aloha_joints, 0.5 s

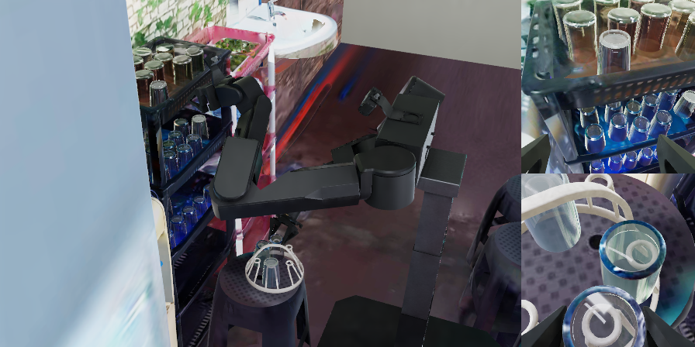R joints -25 26 46 -50 3 46 -12, 400 -148 -275, 22 72 -66, 97 -25 4, 50. L joints 84 -26 -64 108 53 55 -68, 550 67 365, 89 -27 -38, -29 -96 1, 71. Camera -167 1402 1137, 31 -76 -56, -93 -38 0
[1.473, -0.456, -1.111, 1.882, 0.921, 0.967, -1.179, 0.71, -0.436, 0.455, 0.798, -0.872, 0.049, 0.810, -0.205, 0.50]

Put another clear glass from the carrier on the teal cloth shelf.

[1.473, -0.456, -1.111, 1.882, 0.921, 0.967, -1.179, 0.72, -0.389, 0.495, 0.745, -1.041, -0.053, 0.835, -0.039, 0.09]
